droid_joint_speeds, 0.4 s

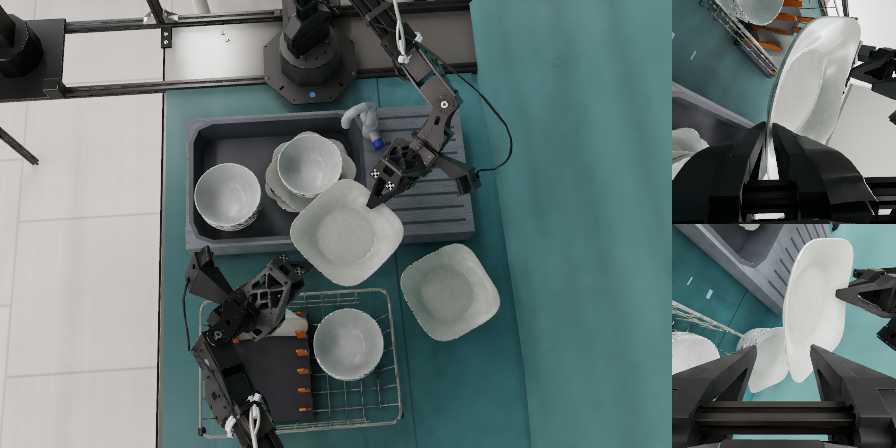R joints 28 -8 16 -53 72 -4, -30 -72 282, 56 56 -61, 43 44 79, 42. L joints 35 3 9 -54 75 4, 100 53 251, -56 -56 -61, -43 -43 80, 3. Camera 14 -285 1275, 2 29 -96, 100 -6 0

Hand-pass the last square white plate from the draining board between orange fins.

[-0.23, 0.17, -0.05, 0.03, -0.15, -0.07, 0.32, 0.00, 0.00, 0.00, 0.00, 0.00, 0.00, 1.00]
